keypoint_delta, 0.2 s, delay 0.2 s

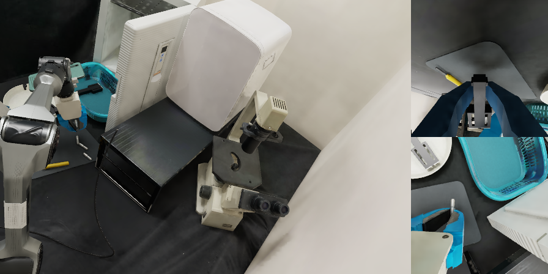R -165 814 741, 11 94 31, 88 -24 42, 6. L -311 831 662, 68 73 -5, -14 19 97, 15. Camera 879, 25 67 70, 94 -35 0

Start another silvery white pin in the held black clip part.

R503467456522484540483473554 L500500500501499495499501504
